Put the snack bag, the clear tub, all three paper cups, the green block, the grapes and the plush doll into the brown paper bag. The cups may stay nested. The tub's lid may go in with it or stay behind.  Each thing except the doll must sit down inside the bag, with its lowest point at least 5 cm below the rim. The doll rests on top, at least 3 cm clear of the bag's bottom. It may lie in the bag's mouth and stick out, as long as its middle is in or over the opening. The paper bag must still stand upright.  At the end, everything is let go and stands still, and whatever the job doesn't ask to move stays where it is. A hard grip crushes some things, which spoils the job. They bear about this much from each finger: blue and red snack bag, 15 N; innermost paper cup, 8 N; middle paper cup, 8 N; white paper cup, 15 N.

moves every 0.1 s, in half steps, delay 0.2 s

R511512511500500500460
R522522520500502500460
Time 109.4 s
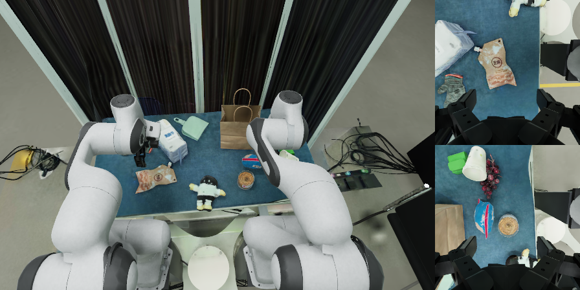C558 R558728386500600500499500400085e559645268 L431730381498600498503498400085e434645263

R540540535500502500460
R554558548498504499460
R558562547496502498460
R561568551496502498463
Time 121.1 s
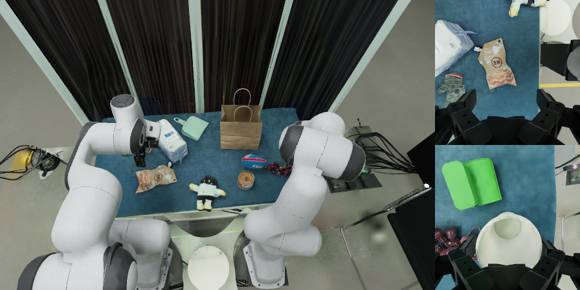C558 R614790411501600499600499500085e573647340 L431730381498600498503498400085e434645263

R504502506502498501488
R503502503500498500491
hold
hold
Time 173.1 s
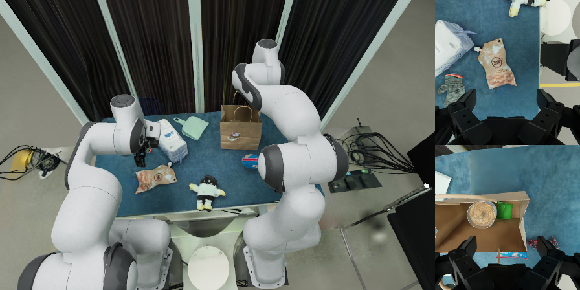C558 R550726446501600500600499496085e557640328 L431730381498600498503498400085e434645263

R573508484499504508500
R574516478500510511500
R580524474500516515500
R579536465501524520500
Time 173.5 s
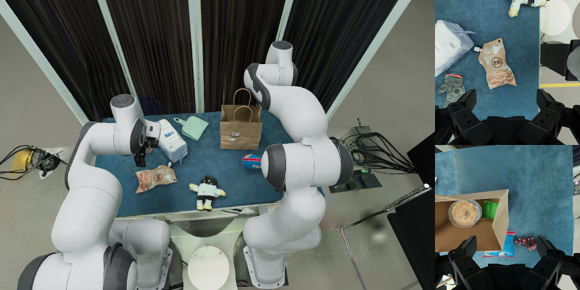C558 R562727444501600500600499494085e559640326 L431730381498600498503498400085e434645263

R573544458499532523500
R551536465500526522500
R539540462497532523500
R531544461497538524500
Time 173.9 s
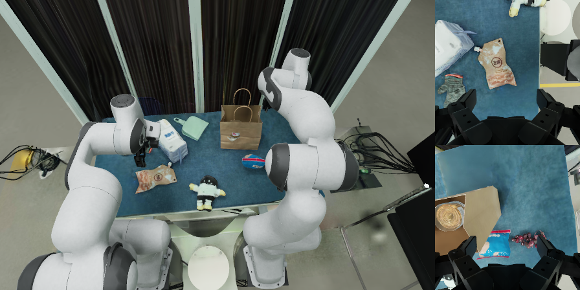C558 R574732440495600499598505480085e561640325 L431730381498600498503498400085e434645263

R528550457496544526500
R531556454493548527500
R530558454493550527500
R528558453491550527500
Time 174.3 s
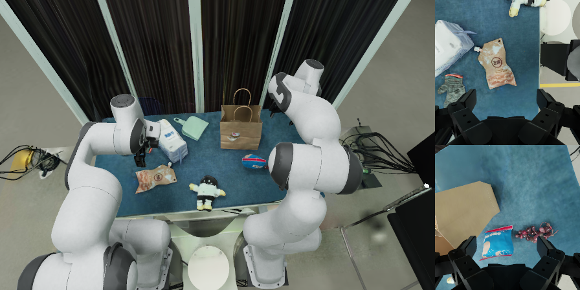C558 R580740434484599498592514462085e563640324 L431730381498600498503498400085e434645263

R526558457489550526500
R525558459487550527500
R528558462487550527500
R530560464485550526500
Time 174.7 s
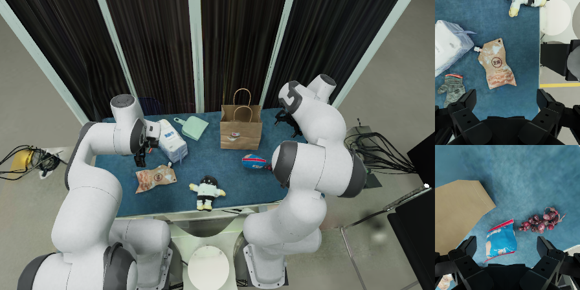C558 R584749425472596498577521440085e565640324 L431730381498600498503498400085e434645263

R531562467482550527500
R531564467481550527500
R530564469478548528500
R531562467478546528500
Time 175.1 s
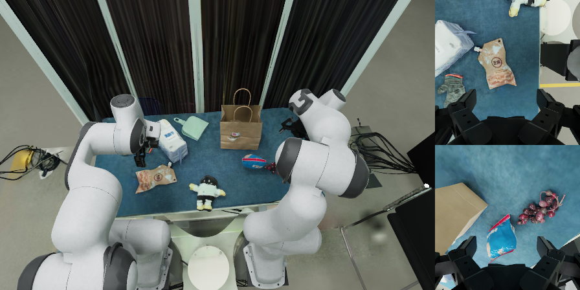C558 R588758418461592498558523422085e567640326 L431730381498600498503498400085e434645263

R531560467475546529500
R531560467475546529500
R529556471475542529500
R525550476476536527500
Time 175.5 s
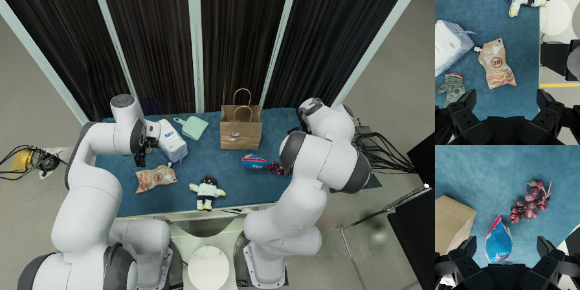C558 R593768411451587498535518408085e571643331 L431730381498600498503498400085e434645263

R522540483479530524500
R515524500487520516500
R517516507490518515500
R515512510492516514500
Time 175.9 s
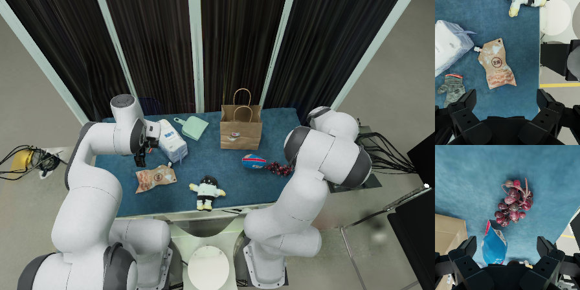C558 R596776404442581497517509402085e575645336 L431730381498600498503498400085e434645263

R516510509492516514500
R517512507492514514500
R517512507495514513500
R516510509495512513500
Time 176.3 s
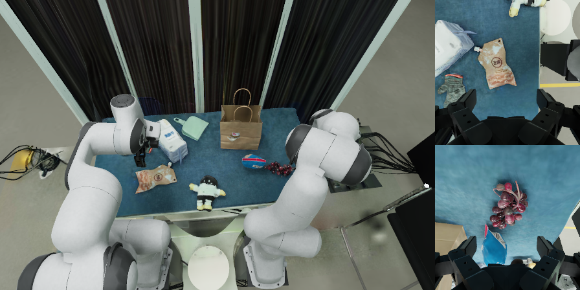C558 R597779403439579497510504401085e577647339 L431730381498600498503498400085e434645263

R516510509495512513500
R514508512495510511500
R513504516498508510500
R512500518501506509500
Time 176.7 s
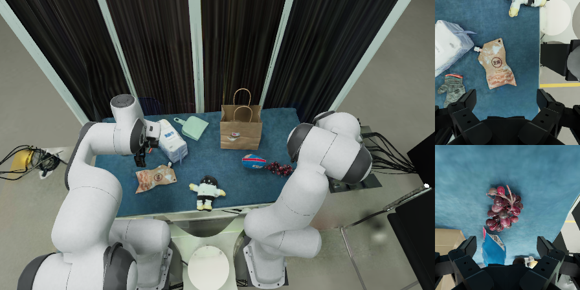C558 R598781401437577497505500400085e578648340 L431730381498600498503498400085e434645263

R510496519501504509500
R510494519501504507500
R510494519501504507500
R510498517502502505500
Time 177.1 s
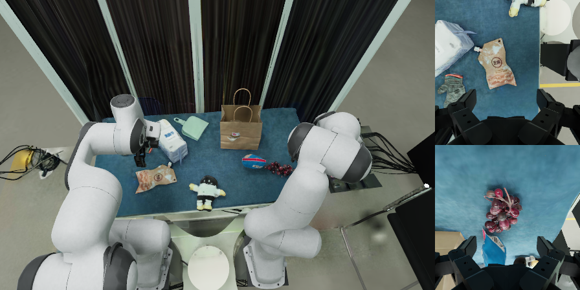C558 R598782401436576497504499400085e579649341 L431730381498600498503498400085e434645263

R509500510
R505502504
hold
hold
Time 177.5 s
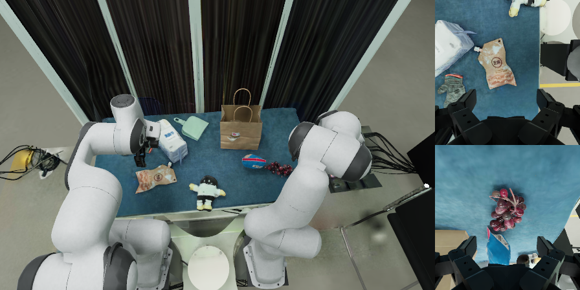C558 R600781403434575498502499400085e580650343 L431730381498600498503498400085e434645263

hold
hold
hold
hold
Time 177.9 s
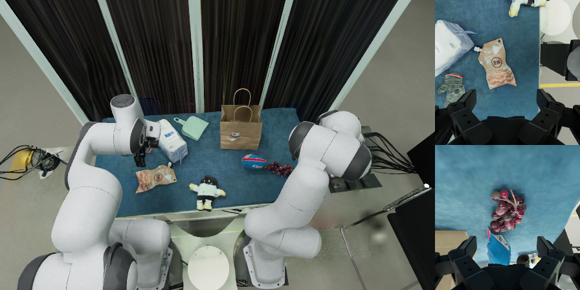C558 R600781403433575498502499400085e580651344 L431730381498600498503498400085e434645263

hold
hold
hold
hold
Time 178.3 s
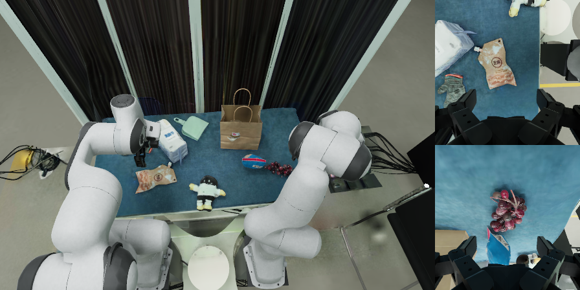C558 R600781403433575498503500400085e580651344 L431730381498600498503498400085e434645263

R496506498500502506500
R494516498501502513500
R494534498500500526500
R497554497498500536500
R502568501499500540500
R504578506498498542500
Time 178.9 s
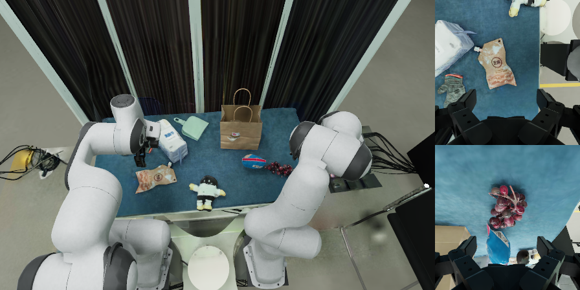C558 R598782402428569499502501400085e582653345 L431730381498600498503498400085e434645263

R502578512497498533500
R498574514498496527500
R493566517498496516500
R489558517499496508500
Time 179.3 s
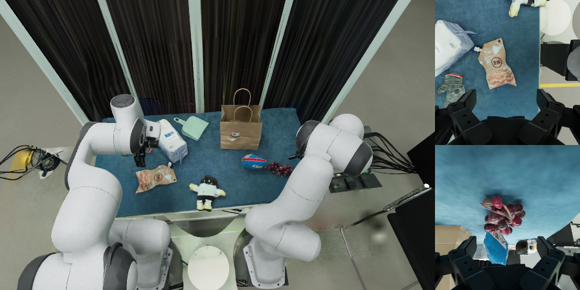C558 R598791400416555500501501400085e590663353 L431730381498600498503498400085e434645263

R490550515
R490546513
R497534512
R500528511
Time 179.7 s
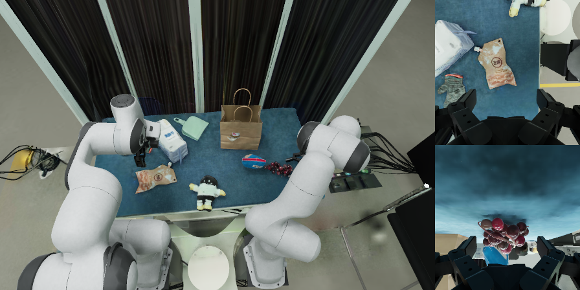C558 R596798401414550498502500400085e594670358 L431730381498600498503498400085e434645263

R504520510
R504516510
R504516510501500498460
R503516510500500500460
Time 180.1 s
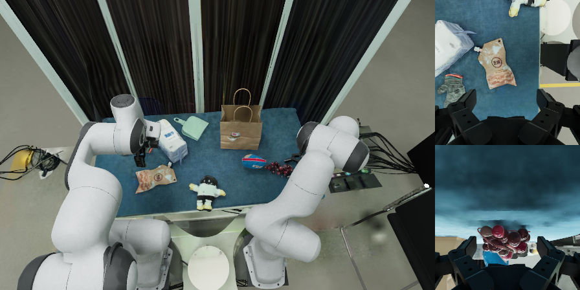C558 R595800401413550498502500400085e595672359 L431730381498600498503498400085e434645263

R501514507500500500460
R502512505498500499470
R502508501498500499479
R501510498498500499481
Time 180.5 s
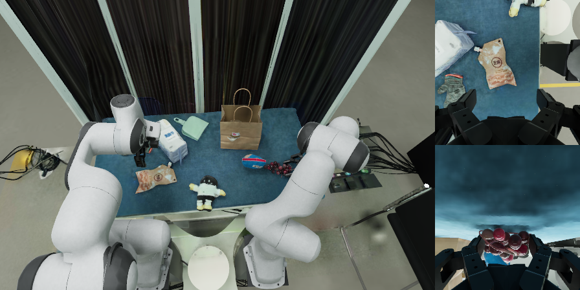C558 R595801403413550498502501400062e595672360 L431730381498600498503498400085e434645263

R501510498498500499481
R501510498498500499481
R501510498
R501510498
R501508498
R501508498
R513496499
R525484497
R534466496502498494490
R537448494505496493490
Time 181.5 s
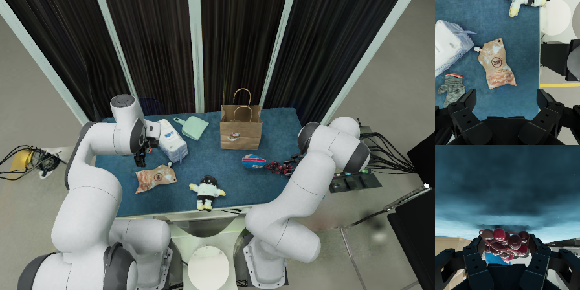C558 R596801403413550499502501400061e596672359 L431730381498600498503498400085e434645263

R532424489513490488490
R525402486522486483490
R521380485531482476490
R516366481537478472490
